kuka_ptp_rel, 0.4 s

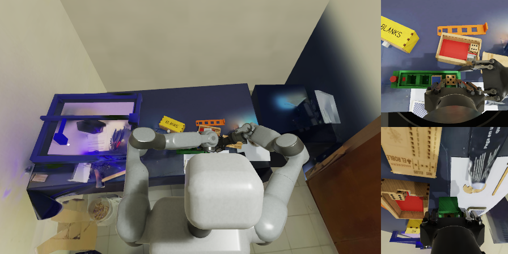R joints 19 54 -103 59 -111 -21 45, 519 -91 37, -1 75 -66, -100 -1 0, 54. L joints -19 -83 82 -77 -149 6 -64, 516 -67 61, 34 1 -94, 3 -100 -1, 28. Camera -87 24 1347, 50 0 -86, -1 -100 -1

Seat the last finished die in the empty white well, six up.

R: PTP_REL {A1 0.06, A2 0.01, A3 0.05, A4 0.13, A5 -0.20, A6 -0.10, A7 -0.13}
R: GRIP(74.5)
L: PTP_REL {A1 0.94, A2 11.56, A3 -9.07, A4 -8.20, A5 4.57, A6 5.98, A7 7.28}
L: GRIP(0.0)
